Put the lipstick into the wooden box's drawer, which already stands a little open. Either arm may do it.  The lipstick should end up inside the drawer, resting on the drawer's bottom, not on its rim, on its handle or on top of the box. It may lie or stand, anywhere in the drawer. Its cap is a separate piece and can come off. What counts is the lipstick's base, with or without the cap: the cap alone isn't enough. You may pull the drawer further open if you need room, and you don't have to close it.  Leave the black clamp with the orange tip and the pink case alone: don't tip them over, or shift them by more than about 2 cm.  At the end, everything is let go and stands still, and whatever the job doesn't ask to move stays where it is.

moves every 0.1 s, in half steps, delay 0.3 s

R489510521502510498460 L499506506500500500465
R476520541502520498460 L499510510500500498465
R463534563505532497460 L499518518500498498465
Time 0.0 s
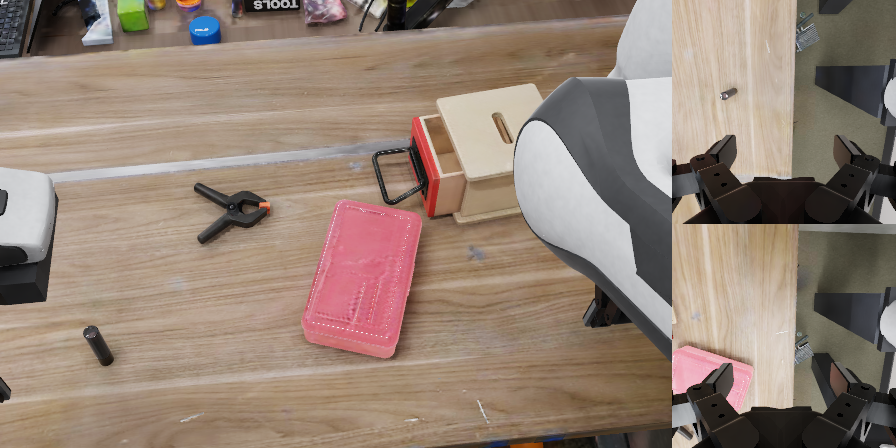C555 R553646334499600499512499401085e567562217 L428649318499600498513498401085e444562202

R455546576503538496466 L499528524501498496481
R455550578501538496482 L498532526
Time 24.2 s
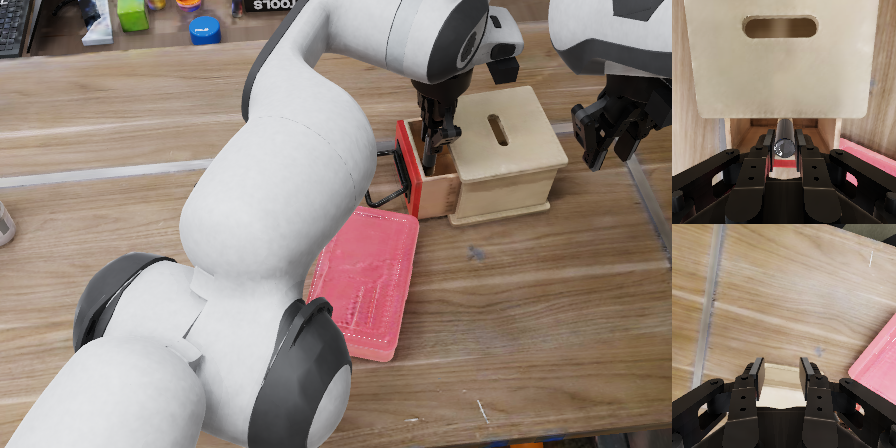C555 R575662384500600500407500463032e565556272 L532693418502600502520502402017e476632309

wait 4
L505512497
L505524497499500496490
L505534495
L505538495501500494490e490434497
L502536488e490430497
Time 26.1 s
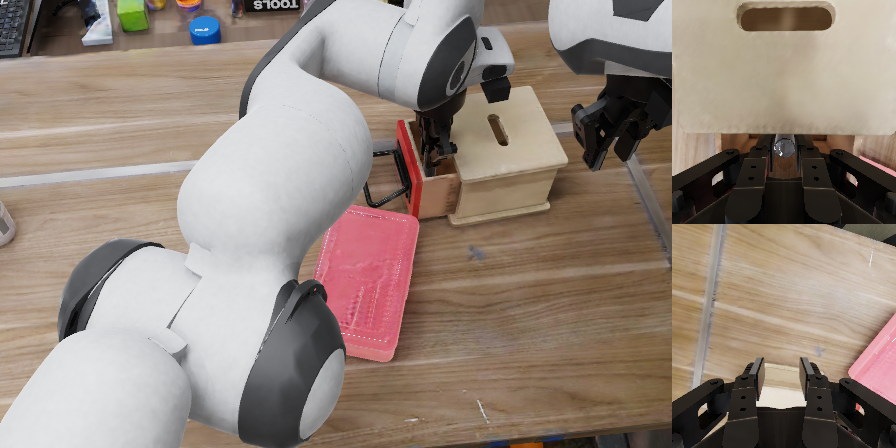C555 R575662384500600500407500463032e565556272 L532702419506600505521503402017e474626309

L499508482
L497510481
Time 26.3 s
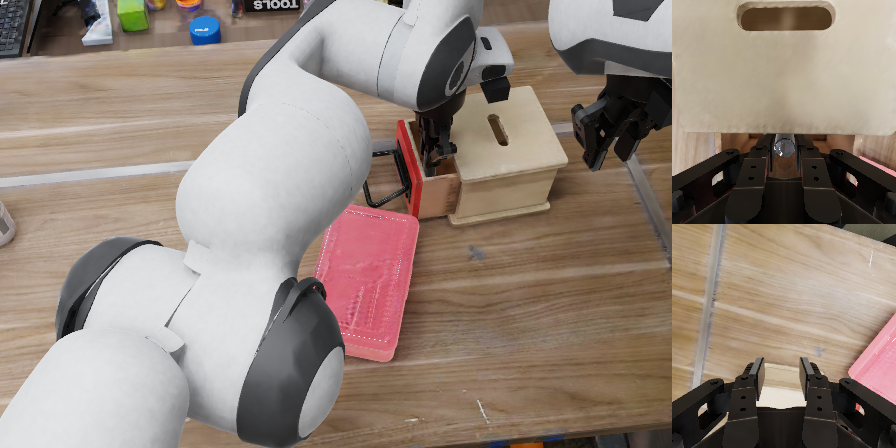C555 R575662384500600500407500463032e565556272 L532702419506600505521503402017e474626309

L495510481494502501490
L492510483494502501490
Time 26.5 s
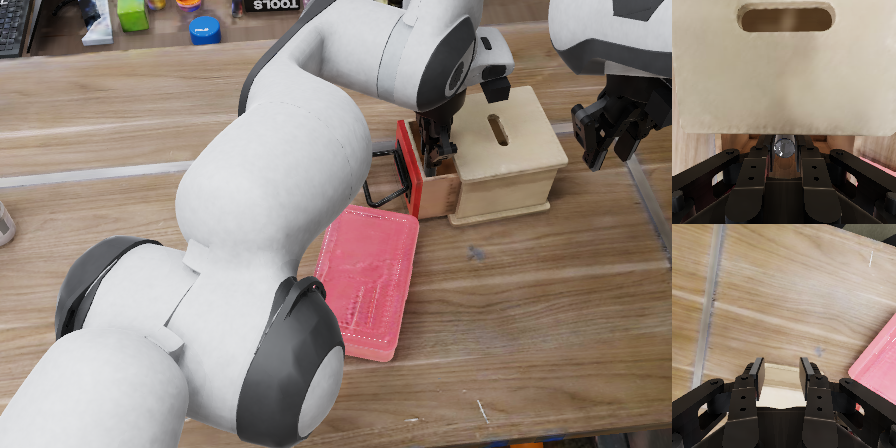C555 R575662384500600500407500463032e565556272 L532702419507600505521504402017e474625309

L494510487
L495510493
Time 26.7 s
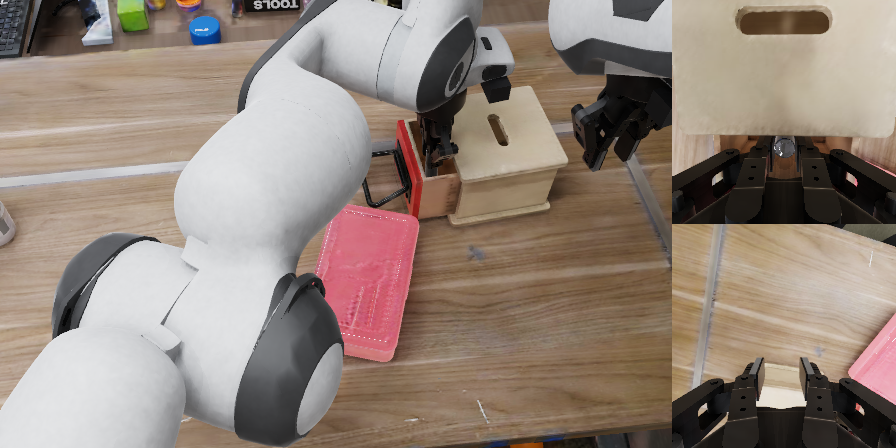C555 R575662384500600500407500463032e565556272 L533702418507600505521503402017e474624309

L497508495
L498508498
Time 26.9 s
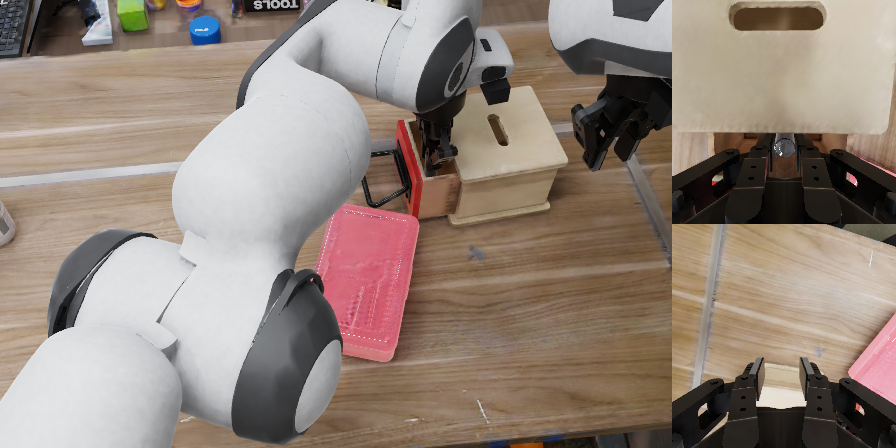C555 R575662384500600500407500463032e565556272 L532702417507600503521502402017e474622309

L500508498
L500508500
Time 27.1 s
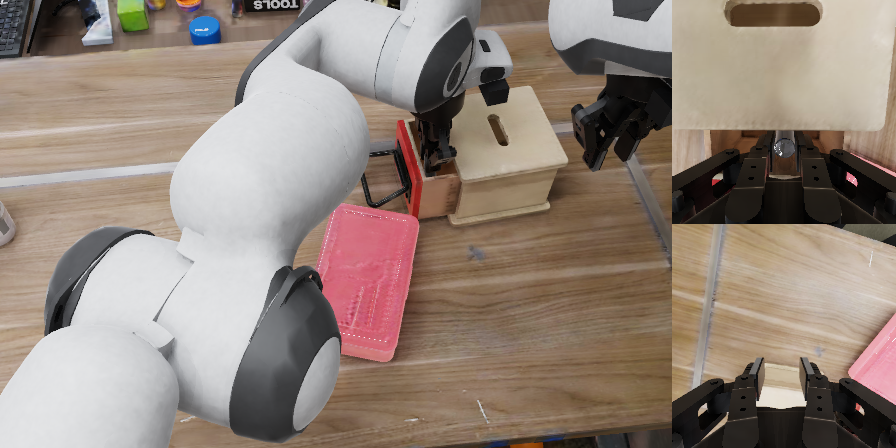C555 R575662384500600500407500463032e565556272 L532702417507600503521501402017e473622309

L500508500
L500508500
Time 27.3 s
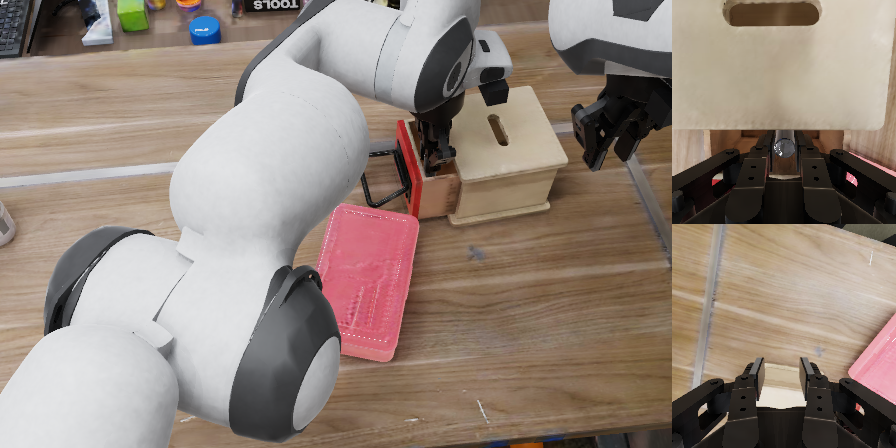C555 R575662384500600500407500463032e565556272 L532702417507600503521501402017e473622309

L500508500
L500508500
L500508500
L500508500
L500508500500500502514
L500508500500500502512
L500508500500500502512
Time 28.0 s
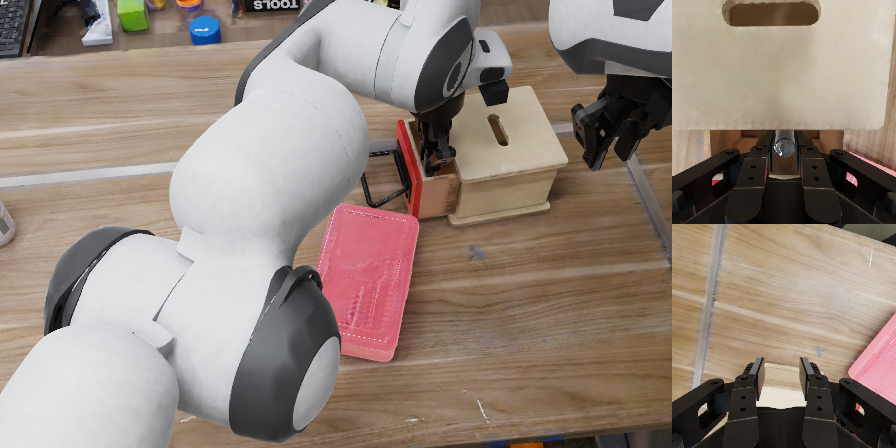C555 R575661384500600500407500463032e565556272 L532702417507600503520501402017e473622309

L500506502500500500506
L503496507
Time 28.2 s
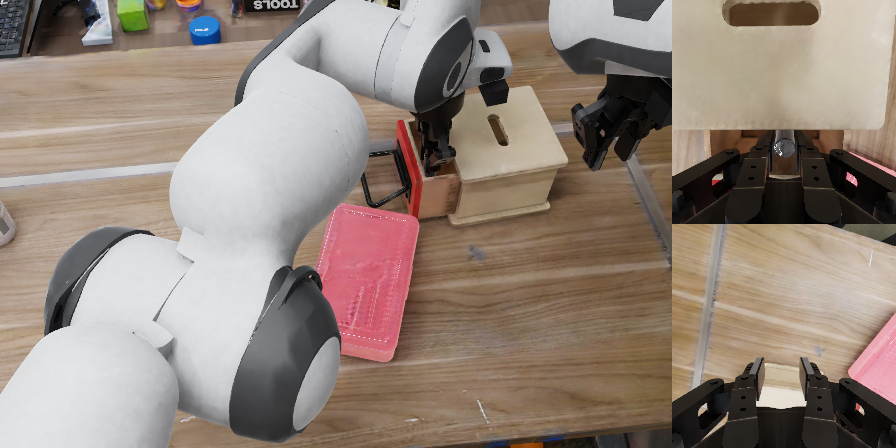C555 R575661384500600500407500463032e565556272 L532702417507600502520501402020e473622309

L505486509
L505484509
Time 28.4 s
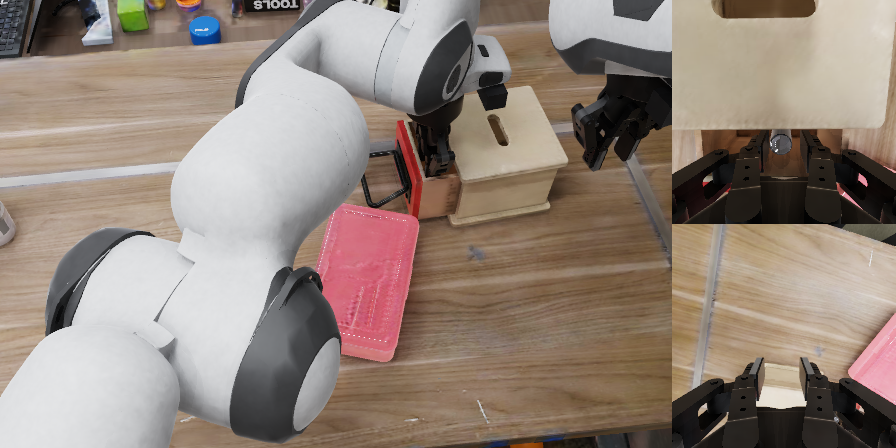C555 R575661384500600500407500463032e565556272 L531704416506600501520500402029e473622309

L505484509
L505486507
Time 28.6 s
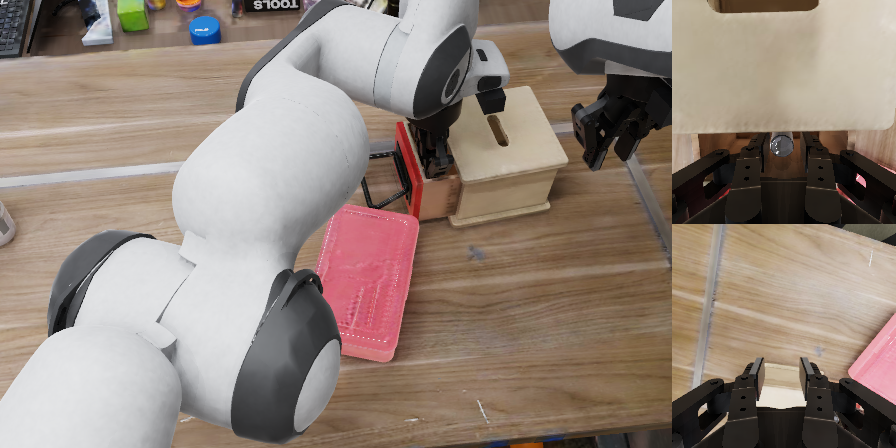C555 R575661384500600500407500463032e565556272 L531705416506600501520499402029e474623309

L503490505
L502496500
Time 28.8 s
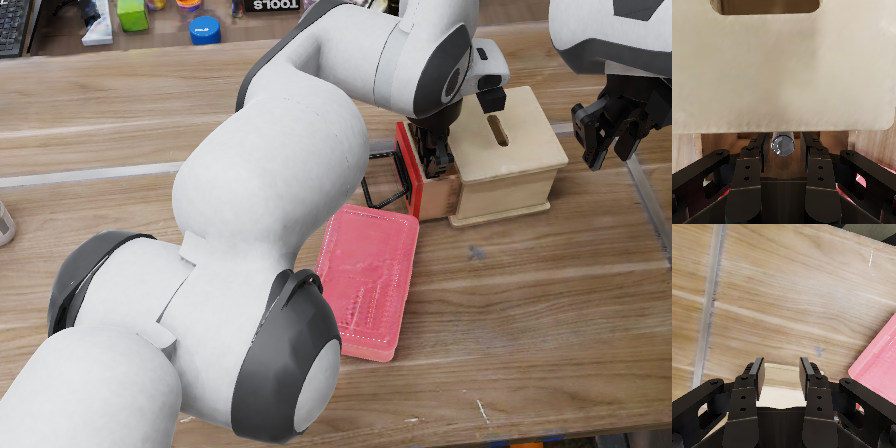C555 R575661384500600500407500463032e565556272 L531705416506600501520500402029e474623309

L500474498
L500450498
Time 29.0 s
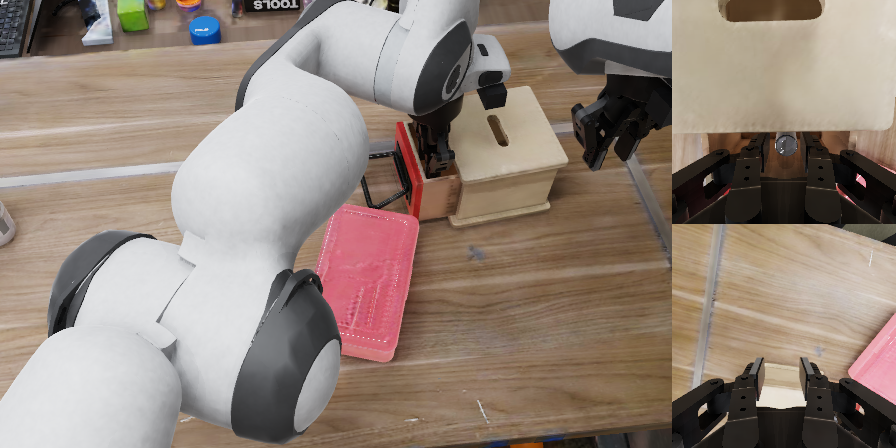C555 R575661384500600500407500463032e565556272 L532704417507600502520501402029e474623309

L492406497502500498500
L485370494501500494500
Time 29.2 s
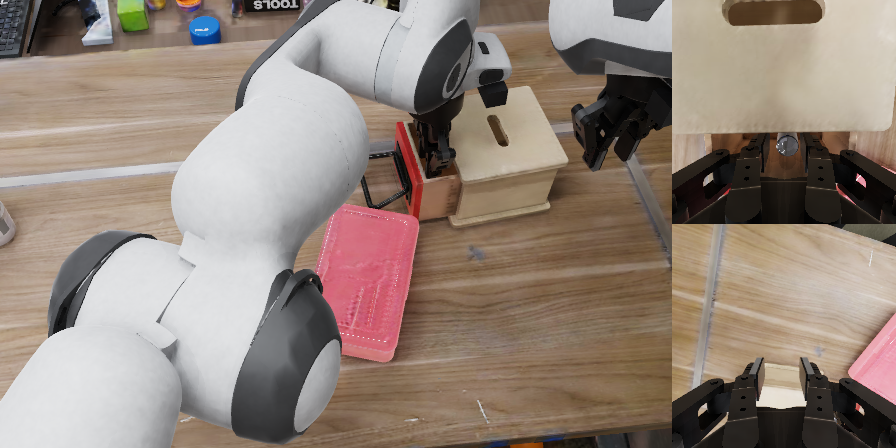C555 R575661384500600500407500463032e565556272 L532703417507600502520501402029e474623309

L468362483499500492500
L451370473495500489500
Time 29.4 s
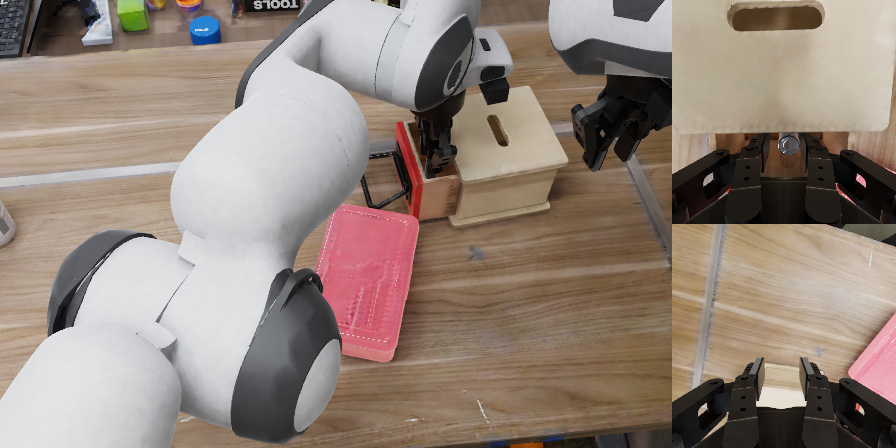C555 R575662384500600500407500463032e565556272 L532701418507600503520502402029e474622309

L452418469493500493500
L460462466492500497500
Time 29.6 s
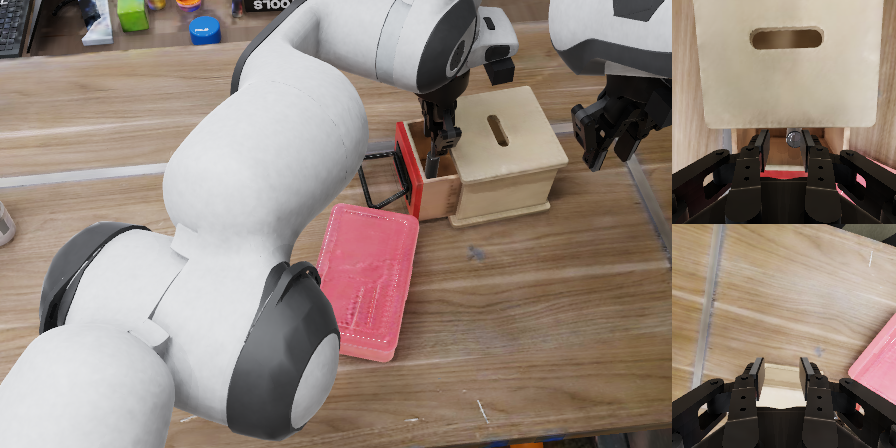C555 R575662384500600500407500463032e565556272 L533692419510599506520504402029e473618308

L477496466494500501500
L490514470494500501500
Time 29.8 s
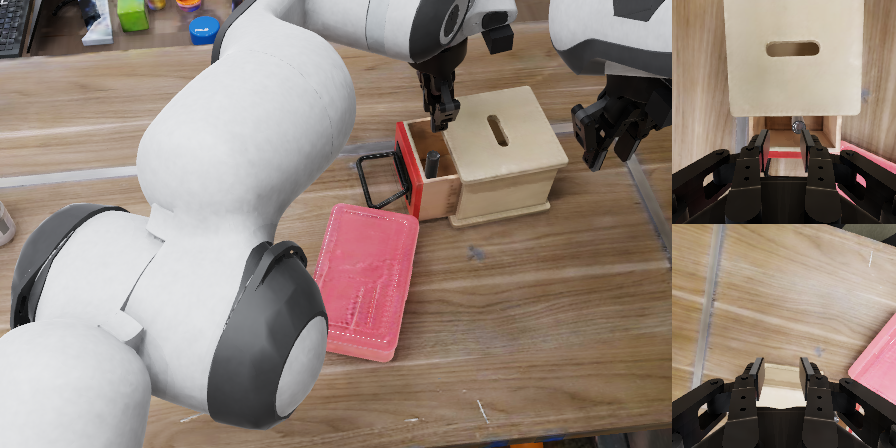C555 R575662384500600500407500463032e565556272 L531681420513599507521504402029e471611307

L497514477
L496508483
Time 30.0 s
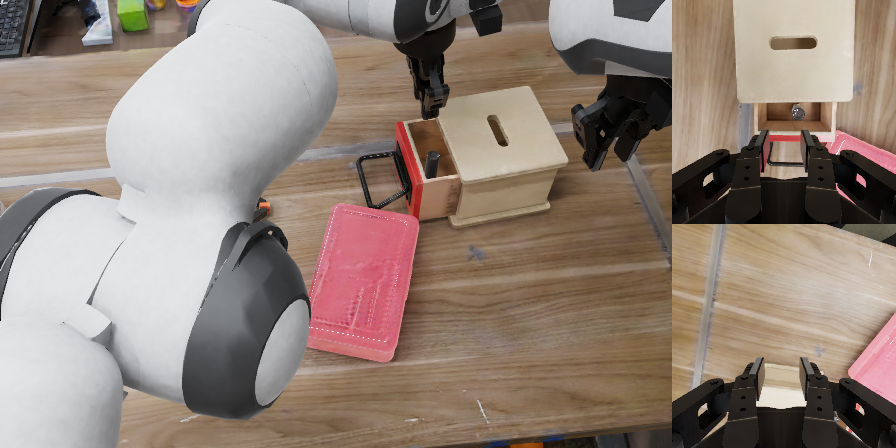C555 R575661384500600500407500463032e565556272 L528676419513599506521503402029e468606306

L494502487
L493500489
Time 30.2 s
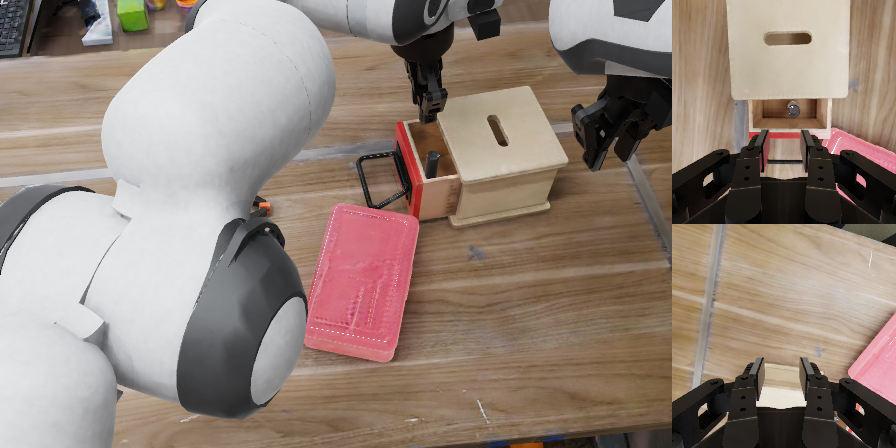C555 R575661384500600500407500463032e565556272 L528678418513599505520502402029e468604306

L493498491
L495500495
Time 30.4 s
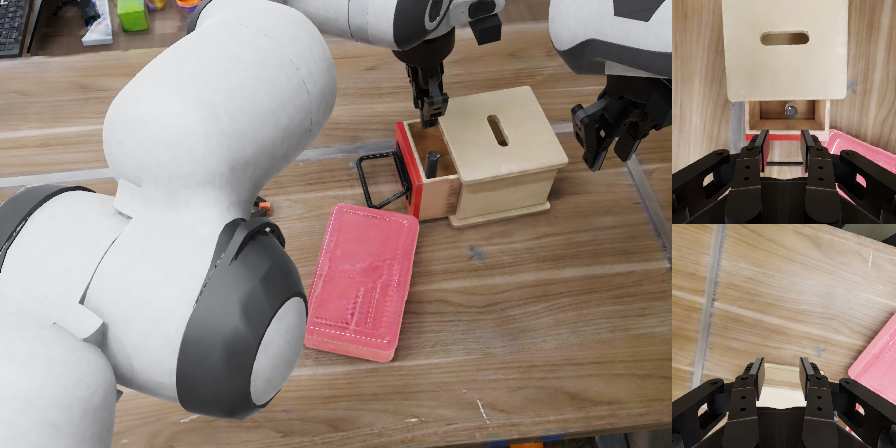C555 R575661383500600500407500463032e565556272 L528678417513599505520502402029e468604306

L496502499
L500504502
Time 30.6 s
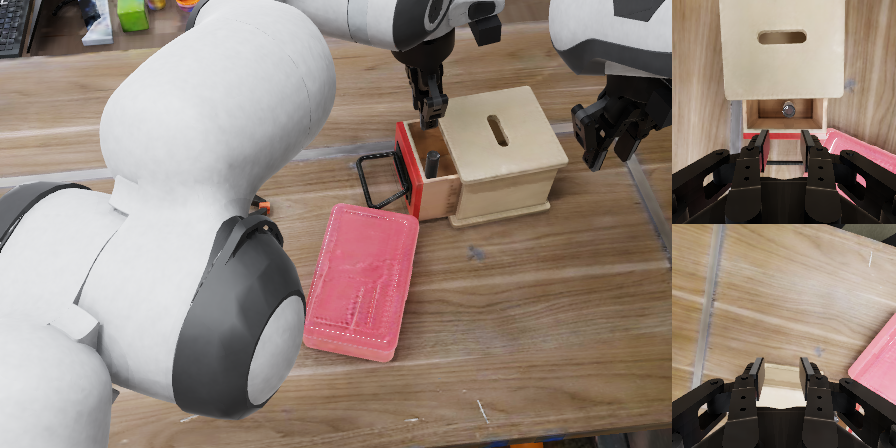C555 R575661383500600500407500463032e565556272 L528678416513599504520502402029e468603305

L502504502
L504504503
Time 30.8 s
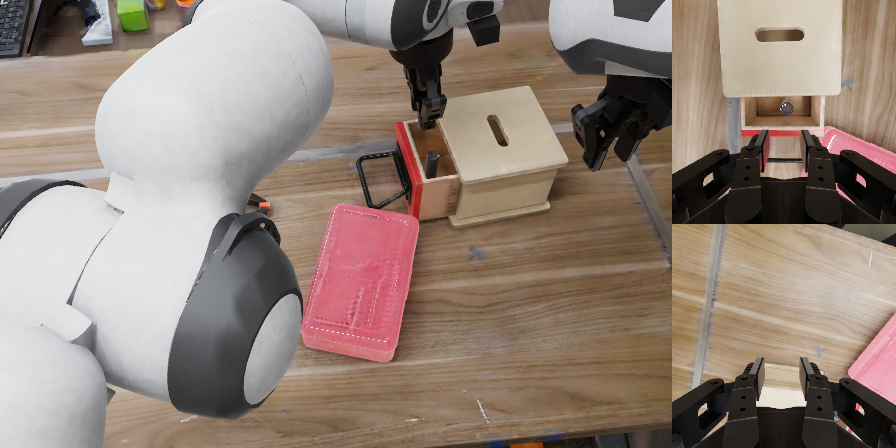C555 R575661383500600500407500463032e565556272 L527678415513599504520501402029e467602305

L504502503
L503502505
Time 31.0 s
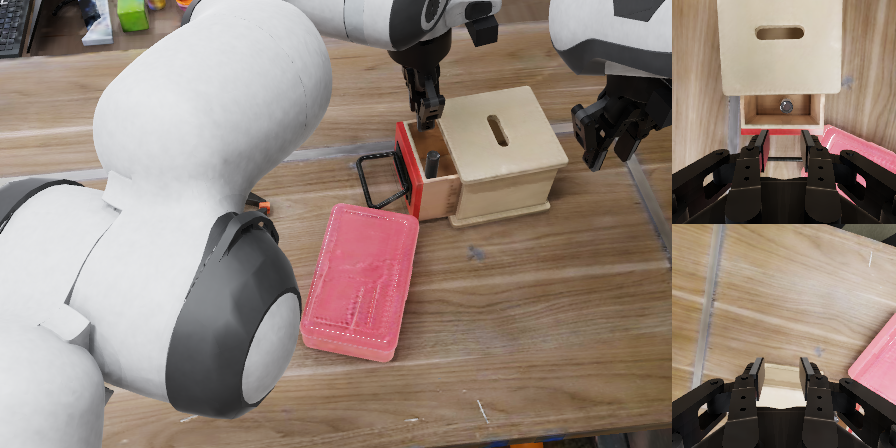C555 R575661383500600500407500463032e565556272 L527678415513599504521501402029e467601305

L503502505
L503502505
L503502505
L501502504
L501502504
L501502504
L501502504
L501500504
L501500504
hold
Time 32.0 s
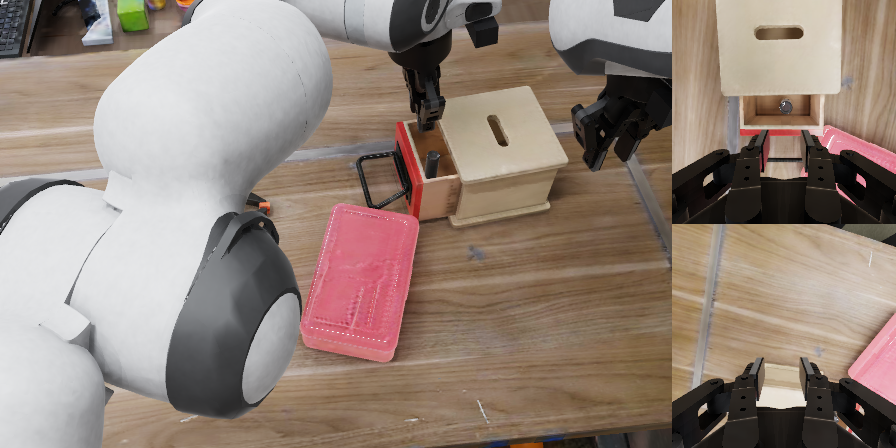C555 R575661383500600500407500463032e565556272 L527678415513599504521501402029e467602305

hold
hold
